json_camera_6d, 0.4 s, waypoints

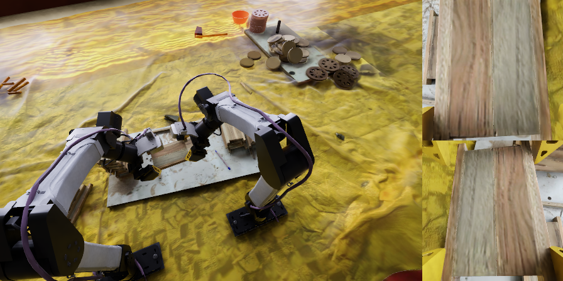R -94 27 697, -67 60 44, -36 -78 51, 78. L -196 66 679, 57 26 78, 36 77 -52, 94. Camera 740, -3 -56 -83
{"right": {"position": [-0.094, 0.027, 0.697], "rotation": [-0.653, -0.183, -0.735, -0.359, -0.780, 0.513], "gripper": 0.078}, "left": {"position": [-0.196, 0.066, 0.679], "rotation": [0.741, -0.578, -0.342, 0.360, 0.772, -0.523], "gripper": 0.094}}

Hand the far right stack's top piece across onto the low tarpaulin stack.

{"right": {"position": [-0.093, 0.029, 0.696], "rotation": [-0.655, -0.185, -0.733, -0.361, -0.775, 0.519], "gripper": 0.037}, "left": {"position": [-0.195, 0.066, 0.679], "rotation": [0.741, -0.577, -0.343, 0.360, 0.773, -0.522], "gripper": 0.037}}
